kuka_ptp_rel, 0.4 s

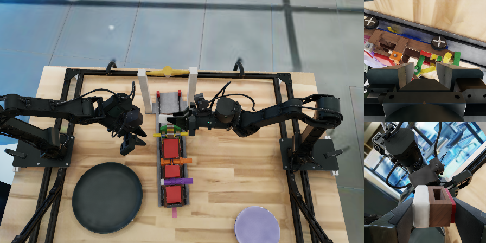R joints -10 99 43 55 -7 45, 64 25 221, 5 100 -2, 68 -5 -73, 37. L joints 21 75 38 -13 21 -5, 25 124 118, -19 -68 -71, 94 8 -33, 35. Camera -307 -1 1037, 40 -1 -92, 1 -100 2

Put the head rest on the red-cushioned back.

R: PTP_REL {A1 -3.49, A2 2.47, A3 -0.53, A4 3.34, A5 -4.99, A6 3.56}
R: GRIP(0.0)
L: PTP_REL {A1 -1.68, A2 0.53, A3 -1.04, A4 2.85, A5 -6.38, A6 3.63}
L: GRIP(34.0)
